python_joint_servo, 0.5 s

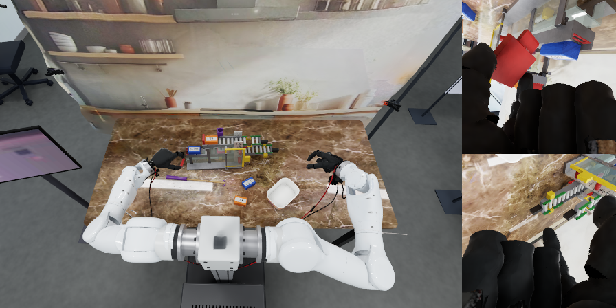R joints -121 -29 125 -103 14 -1 42, 400 -384 271, 13 93 -33, -84 28 47, 51, tips -8 -107 213, 5 -178 200, -24 -127 100, -12 -128 91, 9 -120 81. L joints 78 -39 -64 -73 38 -47 18, 462 241 154, -4 -81 -59, 93 -25 29, 39, tips -31 118 205, -18 163 198, -28 125 101, -16 123 93, 2 118 87. Camera -164 -33 1264, 53 1 -85, 3 -100 0
right.servo_j([-2.110, -0.502, 2.177, -1.790, 0.237, -0.011, 0.736])
right.gripper.move(0.051)
right.move_thumb(-0.008, -0.107, 0.213)
right.move_index(0.005, -0.178, 0.200)
right.move_middle(-0.024, -0.127, 0.100)
right.move_ring(-0.012, -0.128, 0.091)
right.move_little(0.009, -0.120, 0.081)
left.servo_j([1.364, -0.678, -1.109, -1.276, 0.669, -0.818, 0.321])
left.gripper.move(0.039)
left.move_thumb(-0.031, 0.118, 0.205)
left.move_index(-0.018, 0.163, 0.198)
left.move_middle(-0.028, 0.125, 0.101)
left.move_ring(-0.016, 0.123, 0.093)
left.move_little(0.002, 0.118, 0.087)

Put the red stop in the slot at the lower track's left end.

right.gripper.move(0.050)
left.servo_j([1.192, -0.805, -1.033, -1.065, 0.279, -0.737, 0.087])
left.gripper.move(0.030)
left.move_thumb(-0.032, 0.119, 0.205)
left.move_index(-0.018, 0.164, 0.198)
